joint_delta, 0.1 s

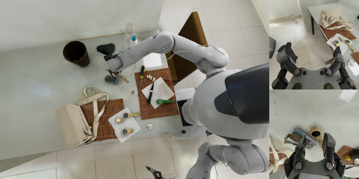R joints 22 -61 -57 -53 111 54 4, 572 -404 56, 16 -22 -96, -93 -35 -8, 55. L joints 83 -84 -122 -128 51 -32 -63, 456 339 248, 93 -26 -27, -27 -96 -1, 121. Camera 459 14 1021, -2 -24 -97, -99 13 -1

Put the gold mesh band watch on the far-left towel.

R469493501516505484496501
